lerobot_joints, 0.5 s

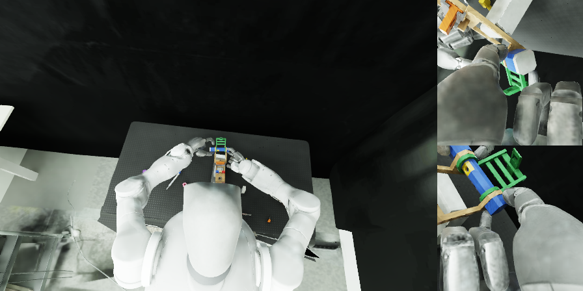R joints 75 -34 -12 74 44 -26 -3, 555 -44 117, 63 77 -5, 8 0 100, 29, tips -43 -78 197, -40 -114 196, -21 -77 97, -3 -80 91, 17 -87 79. L joints 62 -26 11 57 -85 -10 6, 560 52 115, 7 -67 -73, 100 7 3, 44, tips -48 74 197, -45 126 197, -20 80 100, 0 82 92, 19 85 84. Camera 52 -12 1242, 43 2 -90, 10 -99 2
{"right_j1.pos": 74.5, "right_j2.pos": -33.9, "right_j3.pos": -11.7, "right_j4.pos": 74.1, "right_j5.pos": 44.4, "right_j6.pos": -25.9, "right_j7.pos": -3.5, "right_grip.pos": 30, "right_thumb_x.pos": -42.7, "right_thumb_y.pos": -77.9, "right_thumb_z.pos": 196.5, "right_index_x.pos": -39.6, "right_index_y.pos": -113.5, "right_index_z.pos": 195.7, "right_middle_x.pos": -21.4, "right_middle_y.pos": -76.7, "right_middle_z.pos": 97.1, "right_ring_x.pos": -2.9, "right_ring_y.pos": -80.1, "right_ring_z.pos": 91.4, "right_little_x.pos": 17.1, "right_little_y.pos": -86.8, "right_little_z.pos": 79.3, "left_j1.pos": 61.9, "left_j2.pos": -26.2, "left_j3.pos": 10.6, "left_j4.pos": 57.4, "left_j5.pos": -85.3, "left_j6.pos": -10.3, "left_j7.pos": 5.9, "left_grip.pos": 45, "left_thumb_x.pos": -47.8, "left_thumb_y.pos": 74.3, "left_thumb_z.pos": 197.1, "left_index_x.pos": -45.2, "left_index_y.pos": 126.4, "left_index_z.pos": 197.1, "left_middle_x.pos": -20.3, "left_middle_y.pos": 79.6, "left_middle_z.pos": 100.4, "left_ring_x.pos": 0.0, "left_ring_y.pos": 81.9, "left_ring_z.pos": 91.5, "left_little_x.pos": 19.0, "left_little_y.pos": 85.4, "left_little_z.pos": 84.0}

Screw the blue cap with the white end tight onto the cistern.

{"right_j1.pos": 74.5, "right_j2.pos": -32.7, "right_j3.pos": -11.7, "right_j4.pos": 71.8, "right_j5.pos": 44.3, "right_j6.pos": -25.1, "right_j7.pos": -4.4, "right_grip.pos": 30, "right_thumb_x.pos": -42.7, "right_thumb_y.pos": -77.9, "right_thumb_z.pos": 196.5, "right_index_x.pos": -39.6, "right_index_y.pos": -113.5, "right_index_z.pos": 195.7, "right_middle_x.pos": -21.4, "right_middle_y.pos": -76.8, "right_middle_z.pos": 97.0, "right_ring_x.pos": -2.9, "right_ring_y.pos": -80.1, "right_ring_z.pos": 91.4, "right_little_x.pos": 17.1, "right_little_y.pos": -86.8, "right_little_z.pos": 79.3, "left_j1.pos": 61.9, "left_j2.pos": -26.2, "left_j3.pos": 10.6, "left_j4.pos": 57.4, "left_j5.pos": -85.3, "left_j6.pos": -10.3, "left_j7.pos": 5.9, "left_grip.pos": 47, "left_thumb_x.pos": -47.6, "left_thumb_y.pos": 74.7, "left_thumb_z.pos": 197.0, "left_index_x.pos": -45.0, "left_index_y.pos": 125.9, "left_index_z.pos": 197.0, "left_middle_x.pos": -20.3, "left_middle_y.pos": 79.6, "left_middle_z.pos": 100.4, "left_ring_x.pos": 0.0, "left_ring_y.pos": 81.9, "left_ring_z.pos": 91.6, "left_little_x.pos": 18.9, "left_little_y.pos": 85.4, "left_little_z.pos": 83.9}
